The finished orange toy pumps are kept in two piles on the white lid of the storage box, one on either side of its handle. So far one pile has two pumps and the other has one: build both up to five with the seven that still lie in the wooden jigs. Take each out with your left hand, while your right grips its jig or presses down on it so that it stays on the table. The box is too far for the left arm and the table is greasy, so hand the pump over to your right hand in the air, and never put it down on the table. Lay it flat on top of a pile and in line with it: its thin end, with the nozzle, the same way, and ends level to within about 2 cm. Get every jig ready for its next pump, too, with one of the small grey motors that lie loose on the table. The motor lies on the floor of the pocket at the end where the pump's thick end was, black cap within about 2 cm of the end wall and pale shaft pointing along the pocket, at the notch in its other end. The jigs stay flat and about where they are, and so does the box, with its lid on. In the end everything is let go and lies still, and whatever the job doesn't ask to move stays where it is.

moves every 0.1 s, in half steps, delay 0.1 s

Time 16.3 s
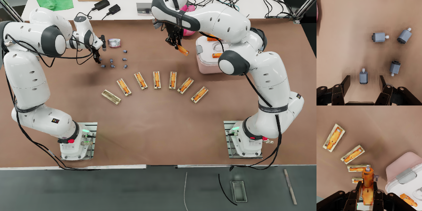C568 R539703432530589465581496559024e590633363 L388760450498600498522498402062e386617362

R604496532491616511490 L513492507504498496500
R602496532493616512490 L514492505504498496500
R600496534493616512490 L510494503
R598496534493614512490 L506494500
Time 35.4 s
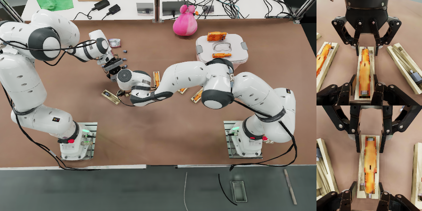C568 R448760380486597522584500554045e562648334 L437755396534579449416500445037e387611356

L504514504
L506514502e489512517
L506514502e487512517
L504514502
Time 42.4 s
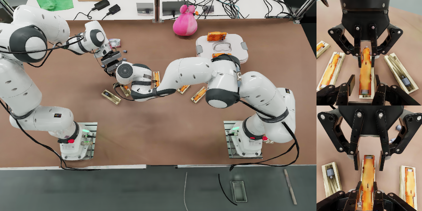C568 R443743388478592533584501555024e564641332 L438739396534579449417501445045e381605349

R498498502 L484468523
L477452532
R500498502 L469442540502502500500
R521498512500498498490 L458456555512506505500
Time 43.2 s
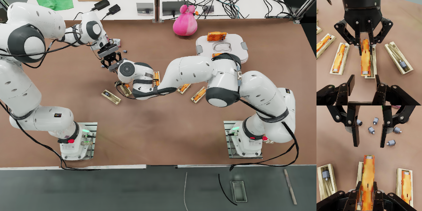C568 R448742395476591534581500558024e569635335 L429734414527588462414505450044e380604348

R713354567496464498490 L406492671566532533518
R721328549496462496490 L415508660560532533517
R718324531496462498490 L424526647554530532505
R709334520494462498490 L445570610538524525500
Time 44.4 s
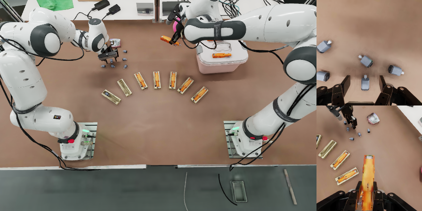C568 R528693434464592518543499590024e619596331 L413759446501600499404501471062e382616362

R673508543498466500490 L493498513
R671500545498466502490 L493498510
R667494545500466502490 L493498508
R661488549500466504490 L495498508
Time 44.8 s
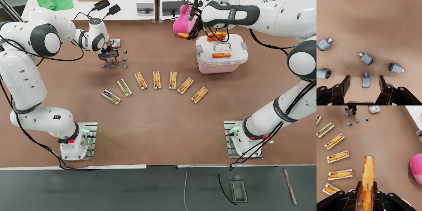C568 R555696445464593511528499596024e624595333 L412759447500600500404500471062e382616362

R654486552500466504490 L496498506
R650492558498466506490 L496498506
R646502563498466506490 L494498506
R639518571498468506490 L494498506
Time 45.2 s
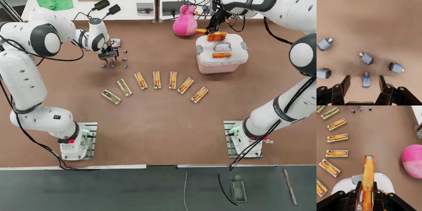C568 R582694453463593505512499599024e629596337 L412759447500600500404500471062e382616362

R635530575498468506490 L496500506
R607538564497472508490 L498500504
R582540554499476508490
R538534533499484508490
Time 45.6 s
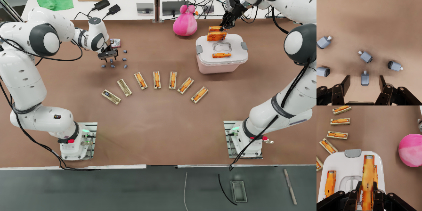C568 R602698462464593500500500600024e631600346 L412758447500600500404500471062e382616362

R505528514499490508490
R482514499499494508490
R475504490499496508490
R477498490501496508490
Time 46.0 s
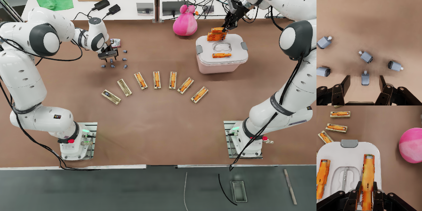C568 R607704466464593498496501600024e632603352 L412758447500600500404500471062e382616362

R479498492501496508490
R483502493501498508490
R483506493501498508490
R485504493501498508490
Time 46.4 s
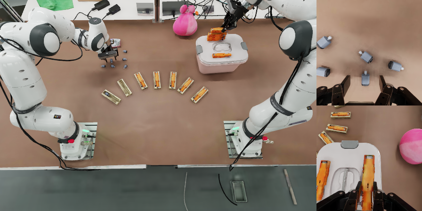C568 R606704466464593497496501600024e632603352 L412759448500600500404500471062e382616363

R485502493501498508490
R485500493501498508490
R485500493501498508490
R487500493504498506490
R487500493504498506490
R487500493504498506490
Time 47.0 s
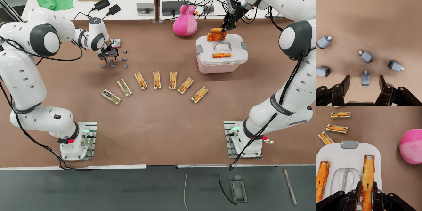C568 R605704466463593497496501600024e632603352 L412759448500600500404500471062e382616363

R488500493502498506490
R493500491
R496498494
R500496496
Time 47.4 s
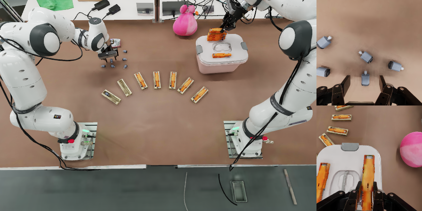C568 R604705465461592497495501600024e632603352 L412759447500600500404500471062e382616363

R500496496
R502494496
R502494496
R502494496
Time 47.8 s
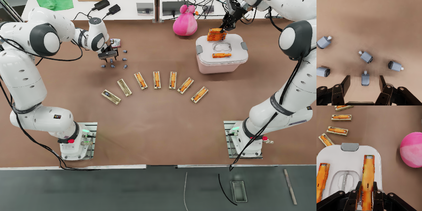C568 R604704465461592498495501600024e632603352 L412759447500600500404500471062e382616363

R502496496
hold
hold
hold
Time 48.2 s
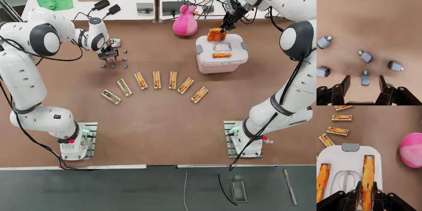C568 R604704465460592498495500600024e632603351 L412759447500600500404500471062e382616363

hold
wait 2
R500506502 L498504502500502500476
R500510502 L498510504500504500476
R500514502 L498514504500504500476
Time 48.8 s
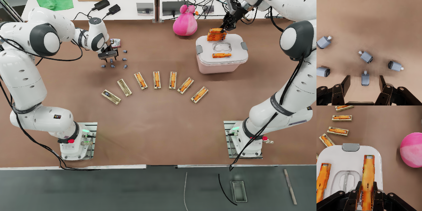C568 R604704465460592498495501600024e632603351 L412759447500600500404500471046e382617363

R500518502 L498518504498502500492
R500518504 L500520504
R500520506 L500522504
R499516508 L498518504
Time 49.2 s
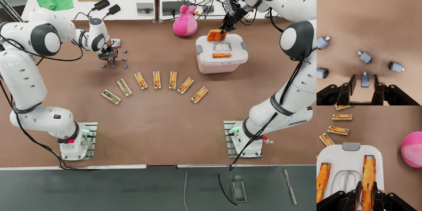C568 R604706464461592497495501600024e632603351 L412761447500600499404499472038e382617363

R499514508 L498514506
R499510510 L498510506
R499508510 L498506506
R499508510500500500528 L498506506502502500462
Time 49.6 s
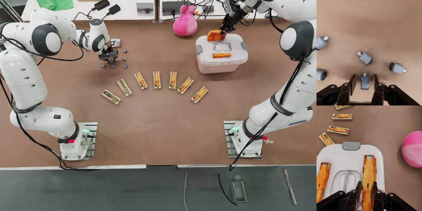C568 R604706464461592497495501600024e632603351 L412762447500600499404499472038e382618364

R499508510500500500528 L498506506502502500462
R499508510500500500528 L498504506502502498463
R499506510500500500520 L500504500500500498479
R499490508500500500508 L500496500500502498483
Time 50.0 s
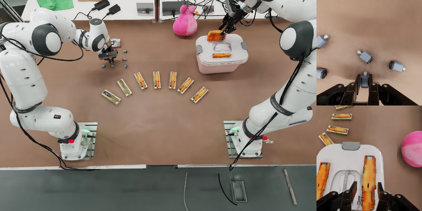C568 R604707464460592498495501600052e632603352 L412761448499600499404499472018e382618364

R499474508 L500488500500502498483
R500438506 L500474500500502498483
R500408500 L500462500
R502402494 L502424494
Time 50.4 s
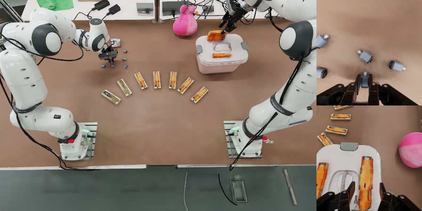C568 R603702466460592499494499600052e632603351 L412761449500600500404499472018e382617363

R505408488 L503390486500500498490
R507442483496502496500 L520384449498494498490
R508474481494502496500 L537392413498488498490
R510494481494502494500 L561432354498478496490
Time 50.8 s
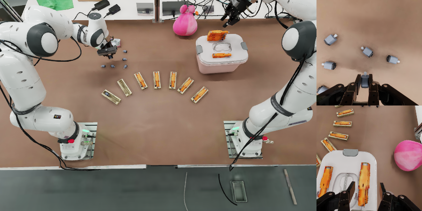C568 R603692467458591500494497600052e633602350 L413748448499600501404499471018e382612357

R510502481492504493500 L579466310498470496490
R510502481492504493500 L586486290498466496490
R510502481492504493500 L584488290500466496490
R510500481492502493500 L573486307500466496490
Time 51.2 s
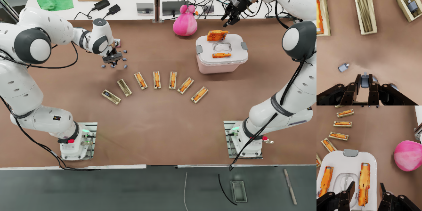C568 R603692467458591500494497600052e633602349 L427747423498600499409498459018e385604345

R509500483494502494500 L564482324502468496490
R509500485494502494500 L543492363502474496490
R507498488 L528506396504478496490
R503496490 L509524440502486496490
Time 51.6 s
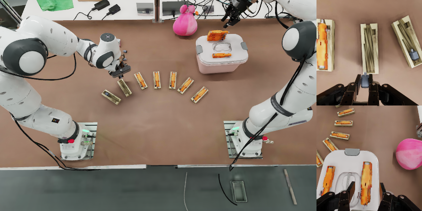C568 R604693466460592498495500600052e633602349 L437748401498600499414498448018e388600337

R500494494 L496538474502490496490
R500492496 L490532493502494496490
R498494498 L492526501
L494520502
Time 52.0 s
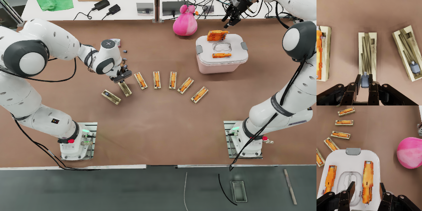C568 R604692465461592497495501600052e633601349 L437753398500600499416499446018e388600337

L496514502
L496508502
R500504498 L498506502
hold
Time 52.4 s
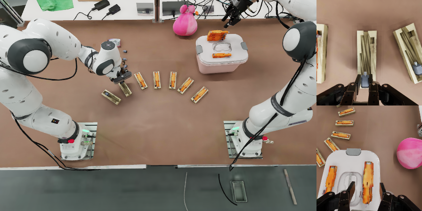C568 R604692465461592497495501600052e633601349 L436755398500600499416499446018e389602339

L498498500
hold
L498496500
L498496500
L498496500
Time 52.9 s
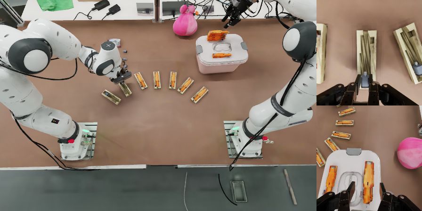C568 R604692465461592497495501600052e633601349 L436755398500600499416499446018e389602340

L498496500
L496496498
L496498496
L496498496
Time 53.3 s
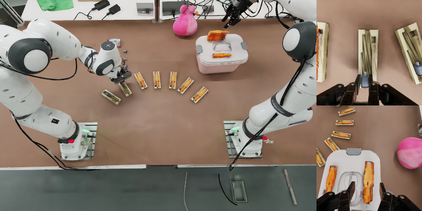C568 R604692465461592497495501600052e633601349 L436755399500600500417500445018e389602340

L498496496
L498496498
L500494498
L498494500
L498494500
L498496500
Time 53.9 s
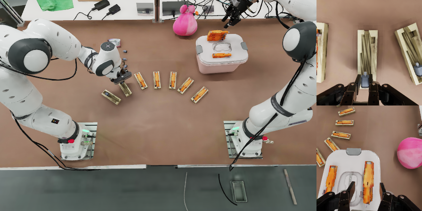C568 R604692465461592497495501600052e633601349 L436755399501600500417500445018e389602339

hold
hold
hold
hold
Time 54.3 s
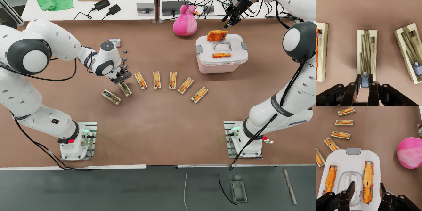C568 R604692465461592498495501600052e632601348 L436755398500600500417500445018e389601339

hold
R487500493500502500500 L500504500
R473500486500506500500 L500510500
R439500465498516500500 L500512500
R410498449494524498500 L502516500
R387496433494530498526 L504514500
R379496424494530498526 L506514502
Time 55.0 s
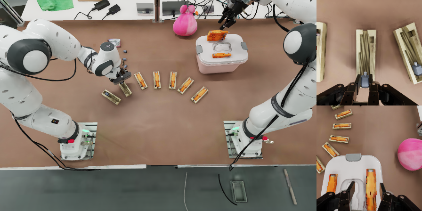C568 R593693460461592500504502600053e631599343 L435755398500600500417500445018e389601339

R386496421494530496526 L506512502
R396498424494532496513 L506512504
R401498428494532494500 L506512504500502500514
R403500430494532494500 L506512504500502500512
